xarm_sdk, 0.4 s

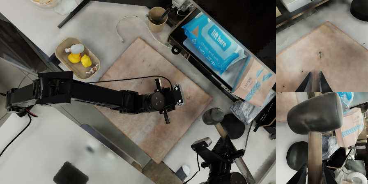R 365 -344 147, 83 24 -50, 55 -21 81, 20. L 399 -141 32, 68 -48 -56, -61 -79 -6, 12. Camera 180 -122 1022, 14 11 -98, 64 -77 0
right.set_servo_cartesian([364.6, -343.9, 146.9, 121.6, -18.1, 95.6])
right.set_gripper_position(198)
left.set_servo_cartesian([399.1, -141.5, 31.5, -173.8, -55.7, -42.8])
left.set_gripper_position(114)

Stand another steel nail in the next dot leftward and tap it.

right.set_servo_cartesian([364.6, -344.2, 147.0, 121.6, -18.0, 95.5])
right.set_gripper_position(0)
left.set_servo_cartesian([380.4, -91.0, 41.9, -170.8, -38.1, -53.8])
left.set_gripper_position(124)
